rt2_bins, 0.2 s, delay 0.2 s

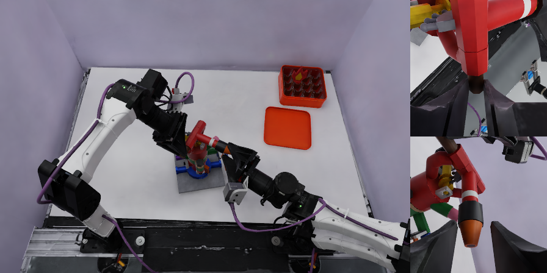R 199 -53 257, 56 82 5, 31 -27 91, 39. L 208 77 256, -10 -63 -77, -39 -69 61, 17. Camera -166 15 965, 51 0 -86, 0 -100 0

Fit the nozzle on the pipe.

0 128 128 128 128 128 127 179 128 128 128 129 128 128 255
